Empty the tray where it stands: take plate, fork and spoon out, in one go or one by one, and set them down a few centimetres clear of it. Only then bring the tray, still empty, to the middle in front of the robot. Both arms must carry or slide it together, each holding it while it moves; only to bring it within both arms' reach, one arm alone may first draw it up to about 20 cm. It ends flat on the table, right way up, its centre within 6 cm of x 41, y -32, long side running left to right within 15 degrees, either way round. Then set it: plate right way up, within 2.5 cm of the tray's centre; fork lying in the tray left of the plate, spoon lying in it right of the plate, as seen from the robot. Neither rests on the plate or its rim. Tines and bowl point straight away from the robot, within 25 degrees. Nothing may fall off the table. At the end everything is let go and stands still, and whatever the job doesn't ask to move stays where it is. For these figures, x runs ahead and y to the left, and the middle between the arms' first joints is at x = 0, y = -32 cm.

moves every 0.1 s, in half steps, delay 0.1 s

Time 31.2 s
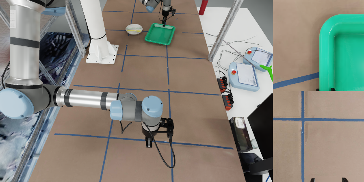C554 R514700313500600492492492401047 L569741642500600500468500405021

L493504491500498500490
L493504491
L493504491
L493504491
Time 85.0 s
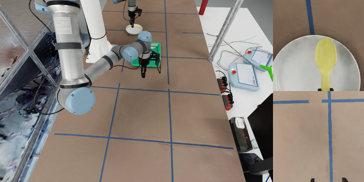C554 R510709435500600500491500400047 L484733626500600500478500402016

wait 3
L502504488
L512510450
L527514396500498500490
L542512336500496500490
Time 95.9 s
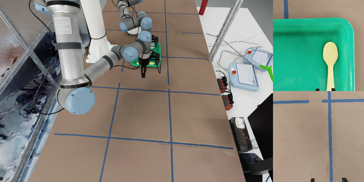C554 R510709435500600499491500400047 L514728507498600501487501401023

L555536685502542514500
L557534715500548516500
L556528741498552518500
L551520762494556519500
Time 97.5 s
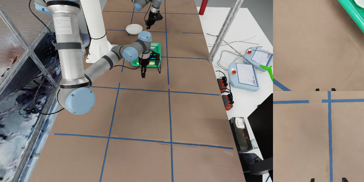C554 R510709435500600499491500400047 L522723612471596496422475442023

L433418660471540510500
L436424633473536507500
L443432608476530505500
L452444583480524502500
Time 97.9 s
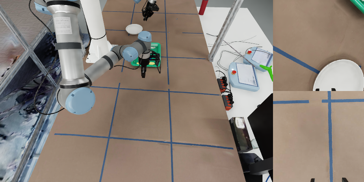C554 R510709435500600499491500400047 L515715630467594491416467457023

L465458557486518502500
L476472535490512501500
L486484518494506501500
L493490509
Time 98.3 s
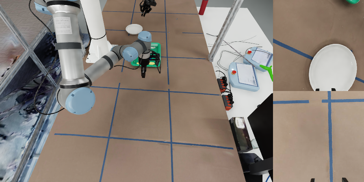C554 R510709435500600499491500400047 L510709638465593488413463467023

L496496502
hold
hold
hold
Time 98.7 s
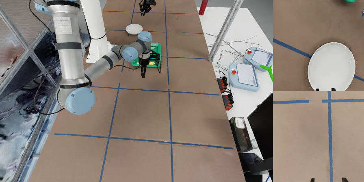C554 R510709435500600499491500400047 L510709639465593487413463468023

hold
L500510500
L500524500
L500536500
L500546502
L500550502
L500552502
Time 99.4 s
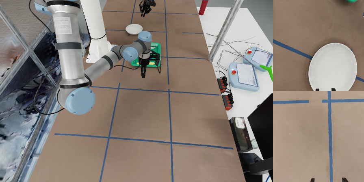C554 R510709435500600499491500400047 L510713639465593487413463468023

L500546500
L500546500
L500548500
L500550500
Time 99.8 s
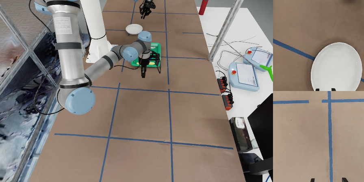C554 R510709435500600499491500400047 L510718639465593487413463468023

L500552500
L500552500
L500552500
L498546500
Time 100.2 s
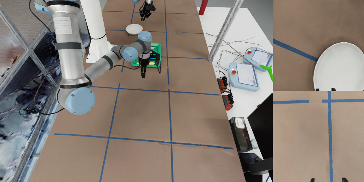C554 R510709435500600499491500400047 L510724639465593487413463468023

L498546500
L498546500
L500546500
L500544500
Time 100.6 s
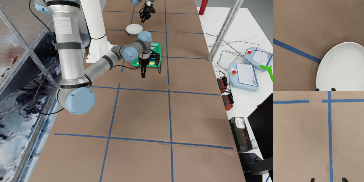C554 R510709435500600499491500400047 L510728639465593487413463468023

L500542500
L500538500
L500536500
L500532500
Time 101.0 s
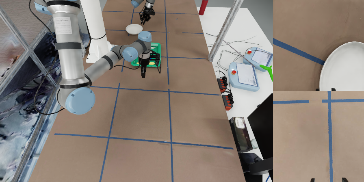C554 R510709435500600499491500400047 L510734639465593487413463468023

L500530500
L500526500
L500522500
L498518500
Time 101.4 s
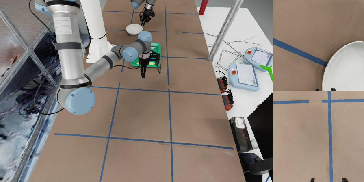C554 R510709435500600500491500400047 L510736639465593487413463468023

L496518499
L496516499
L496516499
L496516499
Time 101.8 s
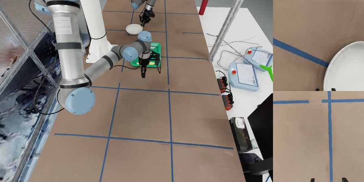C554 R510709435500600500491500400047 L509738638465593487413463468023

L496514499
L496514499
L496512499
L496512499
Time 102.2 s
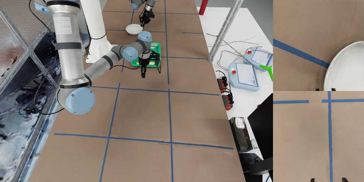C554 R510709435500600500491500400047 L509740638465593487413463468023

L496512499
L496512499
L496512499
L498510500
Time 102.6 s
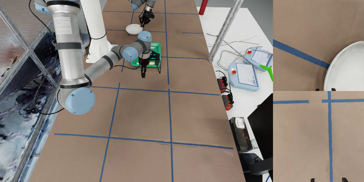C554 R510709435500600500491500400047 L508741638465593487413463468023

L498510500
L498510500
L496510499
L496510499
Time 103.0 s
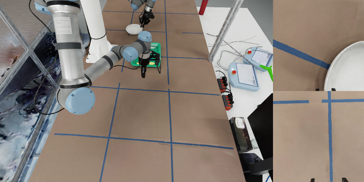C554 R510709435500600500491500400047 L508742638465593487413463468023

L498508498
L498508500
L500506500
L500504500
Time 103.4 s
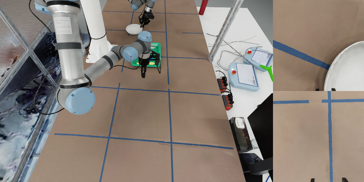C554 R510709435500600500491500400047 L508742638465593487413463468023

hold
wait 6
L500500500500500500477
L500498500500500500477
L500498500500500500477
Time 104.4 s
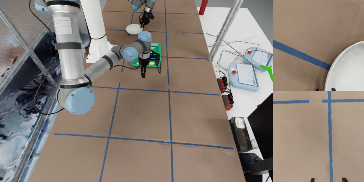C554 R510709435500600500491500400047 L508743638465593487413463468023

hold
L500486500500500500485
L500474500
L500462500
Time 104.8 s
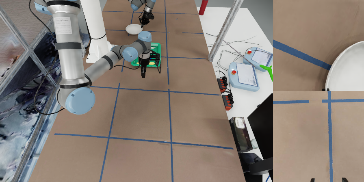C554 R510709435500600500491500400047 L508742638465593487413463468002

L500456502
L500452500
L500454500
L500452500
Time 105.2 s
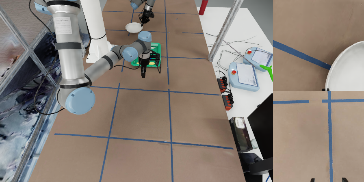C554 R510709435500600500491500400047 L508737638465593487413463468002

L500452502
L500450502
L500450502
L500450502
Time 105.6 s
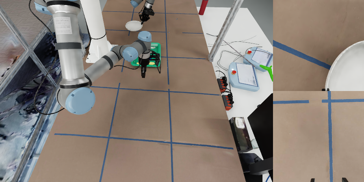C554 R510709435500600500491500400047 L508731638465593487413463468002

L500452500
L500464500
L500476500
L500486502
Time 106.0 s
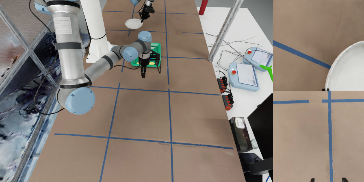C554 R510709435500600500491500400047 L508726638465593487413463468002

L500492502
L500496502
hold
hold
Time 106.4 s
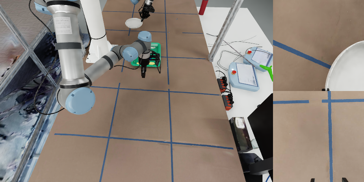C554 R510709435500600500491500400047 L508725638465593487413463468002

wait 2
L508506487
L526514452500496500498
L554524397502488498498
L579532329502480498498
L601534262502474498498
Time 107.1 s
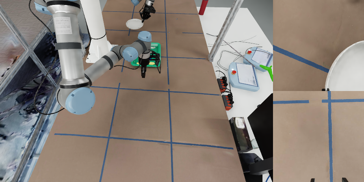C554 R510709435500600500491500400047 L512727631466593486414463465002

L583526296502478498498
L590516251500474500498
L587502211500470500498
L567496262500476500498
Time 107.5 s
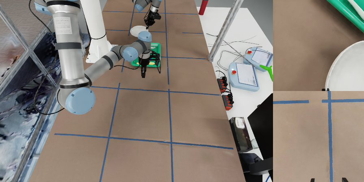C554 R510709435500600500491500400047 L523730603468593483418464456002

L564480226500474500498
L543482299500480500498
L540468269500478500498
L534456258498476502498
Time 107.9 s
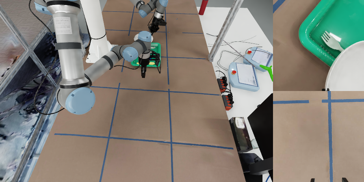C554 R510709435500600500491500400047 L530728576470593480422464449002

L529450261498476502498
L519452298498480502498
L510464358498486502498
L503478413500492500498
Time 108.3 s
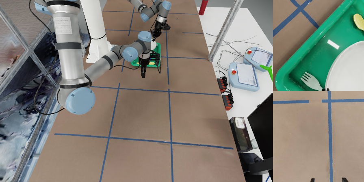C554 R510709435500600500491500400047 L534722547471593476428463441003

L500488454
L499494476
L499498488
L499500492
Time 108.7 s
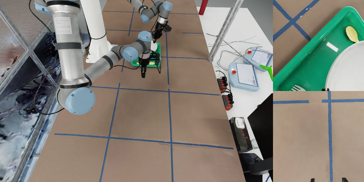C554 R510709435500600500491500400047 L535721542472593476429463440003

L498500496
hold
hold
hold
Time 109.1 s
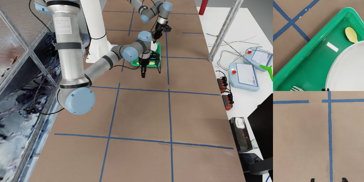C554 R510709435500600500491500400047 L535721541472593476429463440003

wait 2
L500512500
L500524500
L500536500
L502546502
L502548502
L502548502
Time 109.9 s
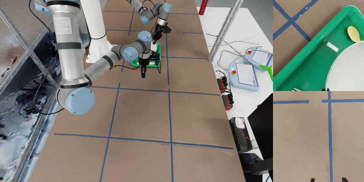C554 R510709435500600500491500400047 L534725541472593476429463440003

L500546500
L500536500
L500534500
L500530498
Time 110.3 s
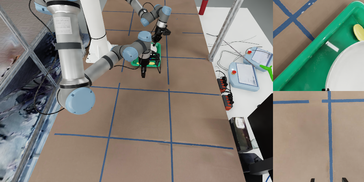C554 R510709435500600500491500400047 L534730541472593476429463440003

L500530498
L502528498
L502528500
L502526500
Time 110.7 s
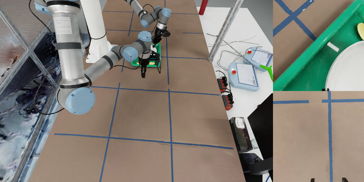C554 R510709435500600500491500400047 L534734541472593476429463440003

L500522500
L500520500
L500518500
L500516498
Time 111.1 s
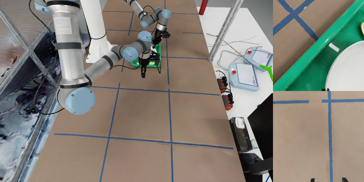C554 R510709435500600500491500400047 L534736542472593476429463440003

L502516498
L502514498
L502514500
L502512500
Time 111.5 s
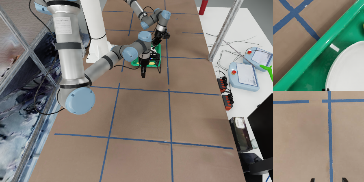C554 R510709435500600500491500400047 L534738541472593476429463440003

L500510500
L500510500
L500510500
L500510498
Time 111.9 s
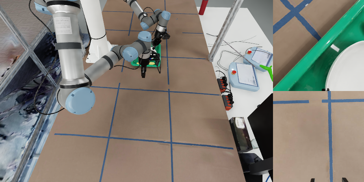C554 R510709435500600500491500400047 L534739542472593476429463440003

L500510498
L502508498
L502508500
L502508500
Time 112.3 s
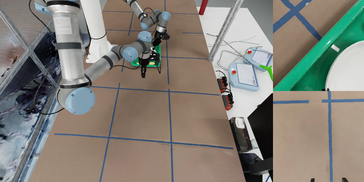C554 R510709435500600500491500400047 L534740541472593476429463440003

L502508500
L500508500
L500506500
L500504498
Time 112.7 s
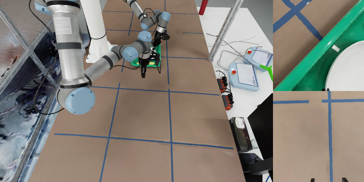C554 R510709435500600500491500400047 L534741541472593476429463440003

hold
hold
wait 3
L500500502500500500522
L502498502500500500522
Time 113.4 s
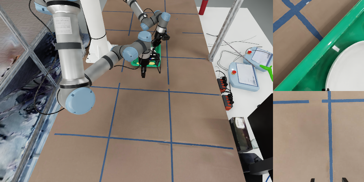C554 R510709435500600500491500400047 L534741541472593476429463440002

L505488505500500500522
L509476507500500500522
L511466511500500500515
L511466511
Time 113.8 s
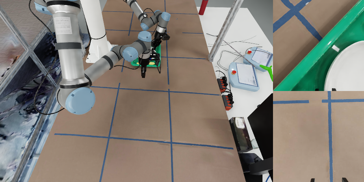C554 R510709435500600500491500400047 L535740541472593476429463440024

L509462509
L507460507
L505456505
L503452506
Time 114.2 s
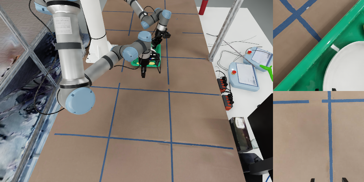C554 R510709435500600500491500400047 L535736542472593476429463440024

L502450504
L502452504
L502450504
L502450504
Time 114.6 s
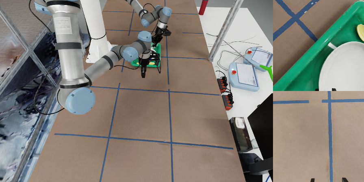C554 R510709435500600500491500400047 L536731542472593476429463440024

L502450504
L502450504
L502448504
L502450504
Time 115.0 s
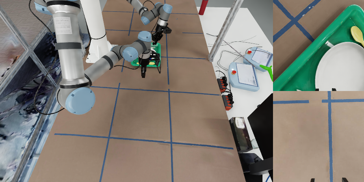C554 R510709435500600500491500400047 L536724542472593476429463440024

L502462504
L502474504
L500486504
L500492504
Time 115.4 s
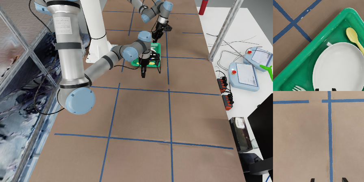C554 R510709435500600500491500400047 L536720542472593476429463440024

L500496504
hold
hold
hold
